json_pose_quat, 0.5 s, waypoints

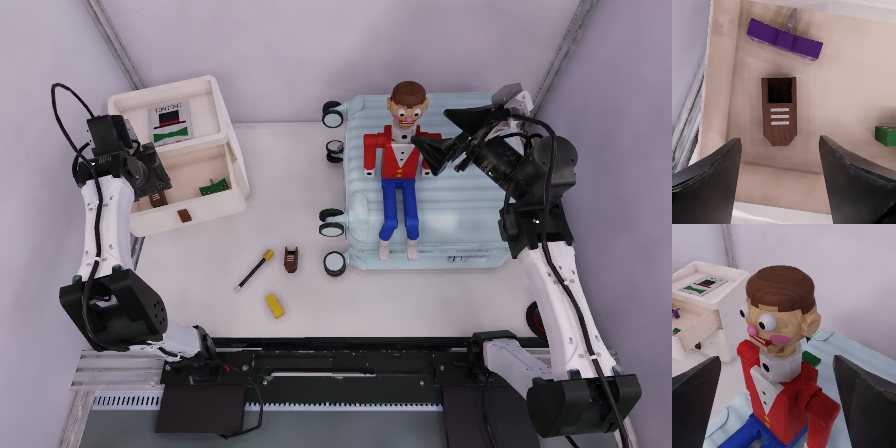R 314 -173 451, 71 68 20, 69 -72 0, 84. L 343 432 242, 57 30 -76, 45 -89 -2, 56. Camera -198 -24 971, 52 4 -85, 1 -100 -4
{"right": {"position": [0.314, -0.173, 0.451], "rotation": [0.287, -0.587, -0.236, -0.719], "gripper": 0.084}, "left": {"position": [0.343, 0.432, 0.242], "rotation": [0.088, -0.914, -0.213, -0.335], "gripper": 0.056}}

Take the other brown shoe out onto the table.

{"right": {"position": [0.314, -0.172, 0.450], "rotation": [0.286, -0.586, -0.237, -0.720], "gripper": 0.085}, "left": {"position": [0.342, 0.432, 0.237], "rotation": [0.084, -0.916, -0.210, -0.332]}}
